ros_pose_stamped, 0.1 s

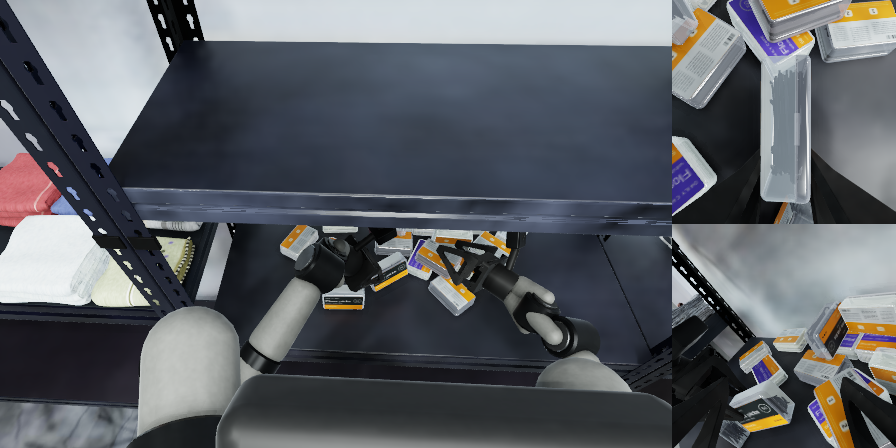R 437 -158 140, 71 70 -7, 57 -63 -54, 78. L 418 -11 67, 22 -58 -78, -88 -47 10, 29. Camera -33 41 783, 63 4 -78, 5 -100 -1
right_pose: {position: {x: 0.4367, y: -0.1582, z: 0.1398}, orientation: {x: -0.728, y: -0.078, z: -0.532, w: 0.426}}
right_gripper: {position: 0.0784}
left_pose: {position: {x: 0.4175, y: -0.0106, z: 0.0674}, orientation: {x: 0.819, y: -0.470, z: 0.255, w: 0.207}}
left_gripper: {position: 0.0295}

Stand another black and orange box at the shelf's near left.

right_gripper: {position: 0.0793}
left_pose: {position: {x: 0.3961, y: -0.0140, z: 0.0704}, orientation: {x: 0.747, y: -0.599, z: 0.236, w: 0.166}}
left_gripper: {position: 0.0000}
